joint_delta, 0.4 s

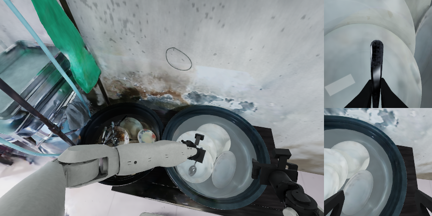R joints 35 -42 5 132 -43 -34 -36, 391 -305 1099, 78 -10 -62, 1 -99 17, 89. L joints 38 23 -86 -78 96 25 -31, 471 -88 846, 23 -38 -90, -32 -90 30, 12. Torso joints -62. Base. Head 8 55. Camera 151 67 1722, 57 8 -82, 14 -99 0

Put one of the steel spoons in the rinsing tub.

L488468505564452509568488 B500500500
